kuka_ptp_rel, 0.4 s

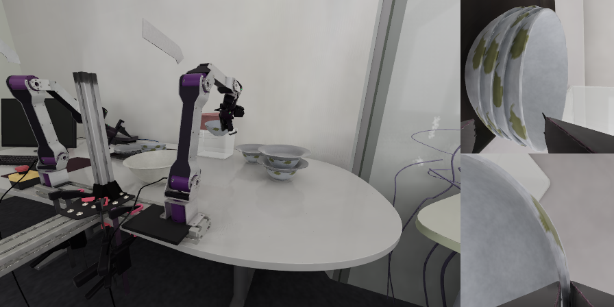R joints 1 107 97 -46 -23 58, 469 -211 219, 48 41 -78, -59 -51 -63, 5. L joints 19 83 39 2 30 -67, 378 329 139, 79 -25 -57, 54 -17 82, 35. Camera -372 -583 348, 90 36 -27, 37 -93 0

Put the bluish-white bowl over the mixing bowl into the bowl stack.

R: PTP_REL {A1 4.80, A2 4.45, A3 6.24, A4 -9.28, A5 -3.17, A6 -11.88}
R: GRIP(0.0)
L: PTP_REL {A1 -6.28, A2 0.99, A3 11.70, A4 -18.95, A5 2.52, A6 8.46}
L: GRIP(35.6)
